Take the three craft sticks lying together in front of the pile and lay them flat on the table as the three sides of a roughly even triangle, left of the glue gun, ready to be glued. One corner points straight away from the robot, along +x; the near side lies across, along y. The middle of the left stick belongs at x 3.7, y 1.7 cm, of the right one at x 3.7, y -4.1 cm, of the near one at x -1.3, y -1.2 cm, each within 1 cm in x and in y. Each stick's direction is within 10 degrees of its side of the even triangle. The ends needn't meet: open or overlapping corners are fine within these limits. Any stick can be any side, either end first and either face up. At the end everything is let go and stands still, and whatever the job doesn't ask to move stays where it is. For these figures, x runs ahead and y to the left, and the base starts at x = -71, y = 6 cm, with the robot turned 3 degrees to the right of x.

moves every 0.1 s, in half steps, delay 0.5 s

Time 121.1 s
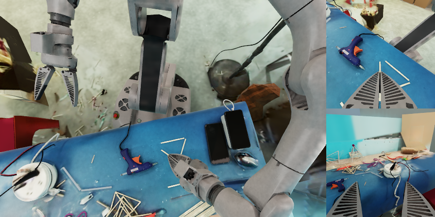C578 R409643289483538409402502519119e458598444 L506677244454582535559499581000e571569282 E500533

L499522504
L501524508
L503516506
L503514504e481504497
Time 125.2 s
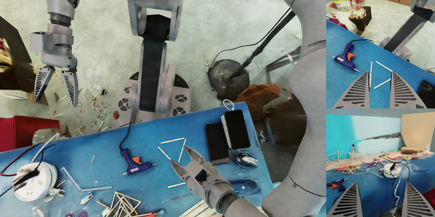C578 R409643289483538409402502519119e458598444 L515666246460582541571499571059e556556277 E500533

L504500501
L505502503
L498498498e510496500
Le514494502
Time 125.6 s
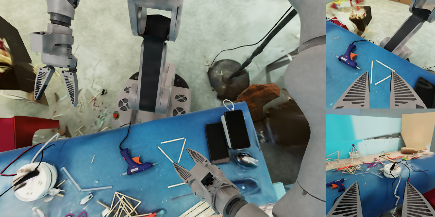C578 R409643289483538409402502519119e458598444 L516661244460582540572501570059e552554277 E500533

Le516496501
L504502499e516496501
Le516496501
Le516496501
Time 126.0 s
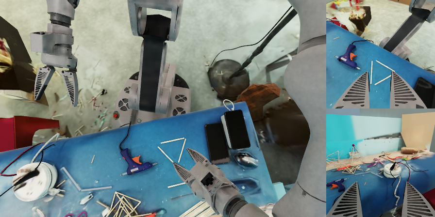C578 R409643289483538409402502519119e458598444 L516661244460582541572500570059e552553277 E500533

Le516496501
Le516496501
Le516496501
Le516496501
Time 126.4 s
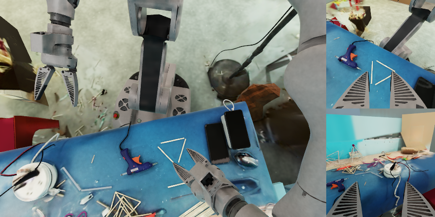C578 R409643289483538409402502519119e458598444 L517662244460582541572500570059e552553277 E500533

L490508500500500500495
L482516501500498500495
L468532503500498500495
L463544508502498500495
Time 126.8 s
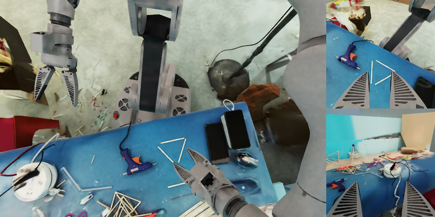C578 R409643289483538409402502519119e458598444 L516661244460582541572500570059e551553277 E500533

L462550513502500500495e491530497
L465550508502500500495e493530497
L485536505502496498495
L493536507502498498495
L485532507502500500495
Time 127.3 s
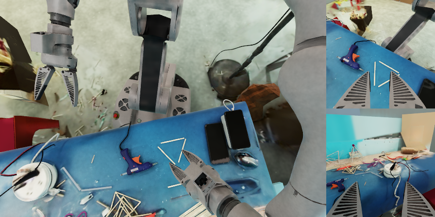C578 R409643289483538409402502519119e458598444 L511666244459582540571501570050e549555277 E500533

L483532505502500500495
L485526507502498500495
L489522506500498500495
L490520504500498500495
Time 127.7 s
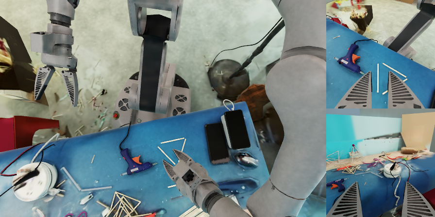C578 R409643289483538409402502519119e458598444 L506672244459582540571501571044e548560276 E500533

L497520507502500498495
L499516504502500498495
L496514503500500500495
L494514503500500500495
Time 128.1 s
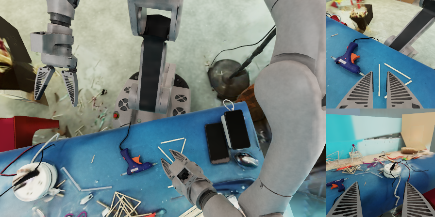C578 R409643289483538409402502519119e458598444 L503677244459582539570501571034e545564276 E500533

L494516501500500500495
L496512501500500500495
L499506504502500500495
L499502504502500500495
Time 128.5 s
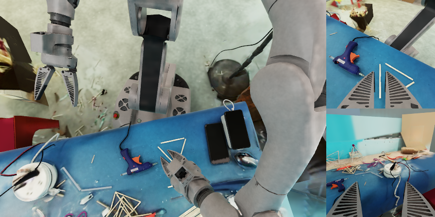C578 R409643289483538409402502519119e458598444 L502679245459582540570500571026e544566276 E500533

L498502502500500502495
L498504502
L498504502
hold
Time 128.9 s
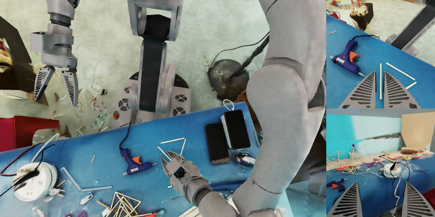C578 R409643289483538409402502519119e458598444 L502681245460582540570500571019e544567276 E500533

hold
hold
hold
L500508500
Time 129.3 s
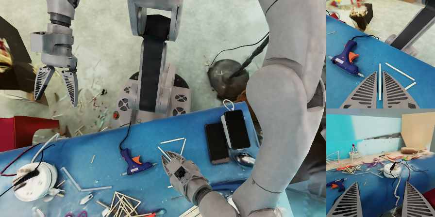C578 R409643289483538409402502519119e458598444 L502681246459582540571500571013e544568277 E500533

L500514500
L502516502
L503512504
L500510502
L498506500
L498506502
L500506502
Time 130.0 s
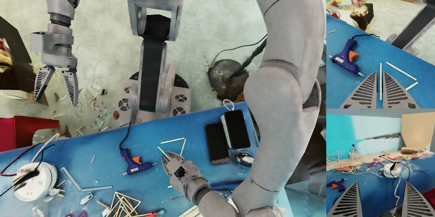C578 R409643289483538409402502519119e458598444 L502683245459582540570501571013e543570277 E500533

L500504500
L498502500
L498502500
hold
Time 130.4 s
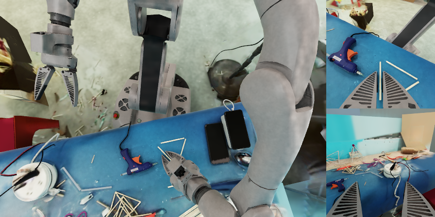C578 R409643289483538409402502519119e458598444 L502685245459582540570501571013e543572277 E500533

hold
hold
hold
hold
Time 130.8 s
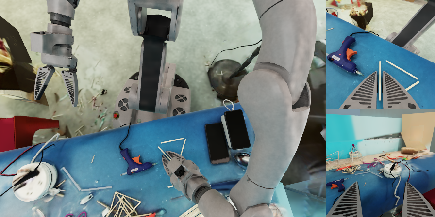C578 R409643289483538409402502519119e458598444 L502686245459582540570501571013e542573277 E500533

L498504500
L498504500
L498504502500500500495
L498504500500500498495
L498504500500498500495
L500504502502500498495
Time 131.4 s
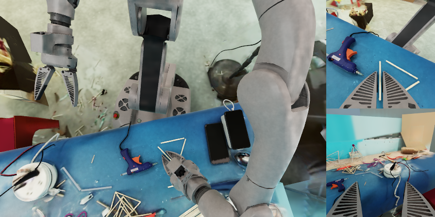C578 R409643289483538409402502519119e458598444 L502686245459582540571501571013e542574277 E500533

L504502501
hold
hold
hold
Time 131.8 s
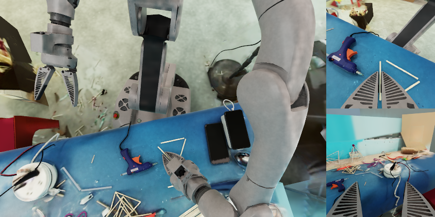C578 R409643289483538409402502519119e458598444 L501686245458582540570501571004e542574277 E500533

L502496502500498500508
L503490504
L509490505
L512494502
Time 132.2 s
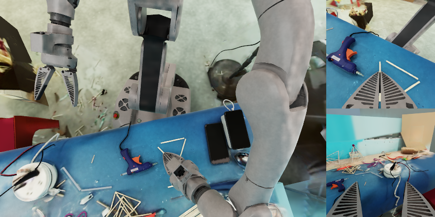C578 R409643289483538409402502519119e458598444 L502686245459582540571500571000e542573277 E500533

L512498502
L509500503
L509502503
L506502501
L504502499
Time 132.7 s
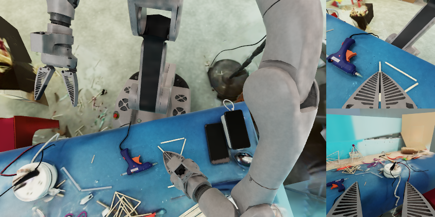C578 R409643289483538409402502519119e458598444 L503685247459582540570501571000e544570277 E500533

hold
hold
hold
hold
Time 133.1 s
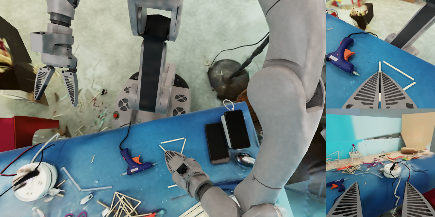C578 R409643289483538409402502519119e458598444 L504685247459582540570500572000e545569277 E500533

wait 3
L502504500
L502504500500502500514
L500502502502502500512
L496500501500500500507
L496500499
hold
hold
L502488500
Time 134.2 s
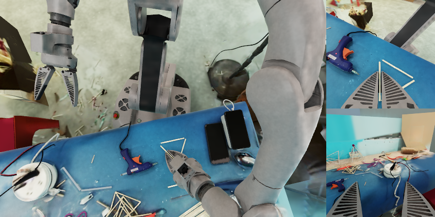C578 R409643289483538409402502519119e458598444 L505686247460582540571500571008e545570277 E500533

L500476500
L507456495500500500534
L515444491500500500534
L531430489500500500518
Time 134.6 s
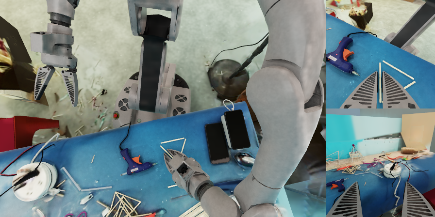C578 R409643289483538409402502519119e458598444 L504685247459582540570501571011e545569277 E500533

L538422486
L538428484
L536438486e536464506
L531454489
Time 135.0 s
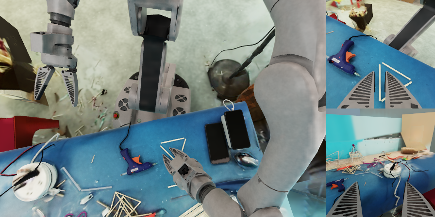C578 R409643289483538409402502519119e458598444 L505678247459582540571500571042e548563277 E500533

L529470491
L515484493
L501490496
L495494497
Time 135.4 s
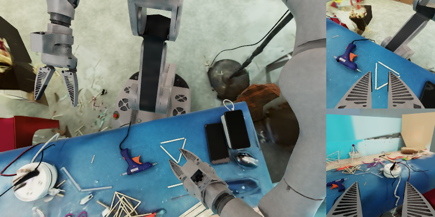C578 R409643289483538409402502519119e458598444 L512666245460582540571500571045e552555277 E500533

L497496496
L497496496e508496501
L498498498e510496500
Le510496500
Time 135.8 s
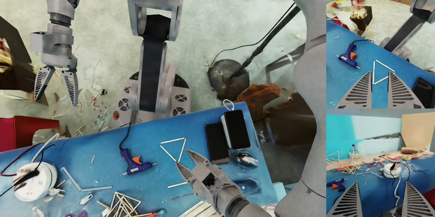C578 R409643289483538409402502519119e458598444 L517661244459582540570500571045e555552278 E500533

L503504504
L503504504
L494498499
L497498496
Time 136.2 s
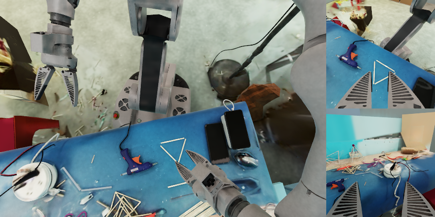C578 R409643289483538409402502519119e458598444 L516660243459582540571501571045e554552277 E500533

Le508498501
Le510496500
Le510496500
Le510498500
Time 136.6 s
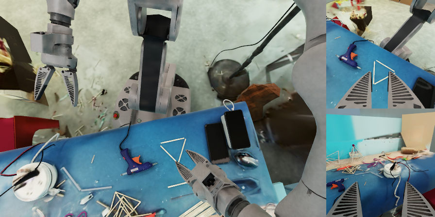C578 R409643289483538409402502519119e458598444 L517661244459582540570500571045e554552278 E500533

Le510498500
Le512498500
Le512498502
Le512498502
Le512498502
Le512498502
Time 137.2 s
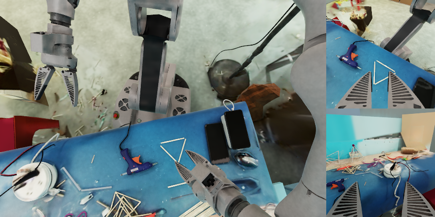C578 R409643289483538409402502519119e458598444 L517660244459582540571500571045e554552277 E500533

Le512498502
Le512498502
Le512498502
Le512498502
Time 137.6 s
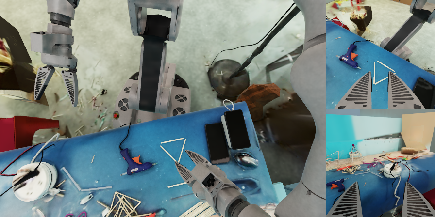C578 R409643289483538409402502519119e458598444 L517660244459582540570500571045e554552277 E500533

Le512498502
Le512498502
Le512498502
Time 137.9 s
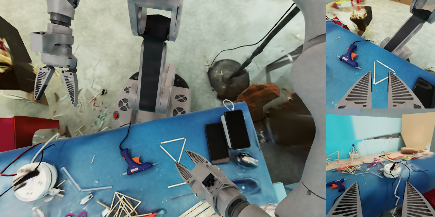C578 R409643289483538409402502519119e458598444 L517660244459582540570500571045e554552277 E500533

done
